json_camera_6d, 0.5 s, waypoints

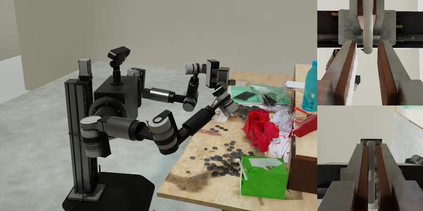R 333 -133 1802, 27 -25 93, -2 96 27, 4. L 304 -138 1816, 14 26 -96, 3 -97 -26, 13. Base. Head -18 22. Camera 802, 0 -94 -34
{"right": {"position": [0.333, -0.133, 1.802], "rotation": [0.962, 0.091, -0.258, -0.020, 0.964, 0.266], "gripper": 0.004}, "left": {"position": [0.304, -0.138, 1.816], "rotation": [0.990, -0.007, 0.141, 0.030, -0.965, -0.260], "gripper": 0.013}, "base": [0.000, 0.000, 0.000], "head": [-0.313, 0.383]}

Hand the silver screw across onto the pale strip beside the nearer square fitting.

{"right": {"position": [0.333, -0.133, 1.802], "rotation": [0.962, 0.093, -0.258, -0.022, 0.964, 0.266], "gripper": 0.000}, "left": {"position": [0.305, -0.138, 1.815], "rotation": [0.989, -0.012, 0.148, 0.027, -0.965, -0.261], "gripper": 0.000}, "base": [0.000, 0.000, 0.000], "head": [-0.310, 0.383]}
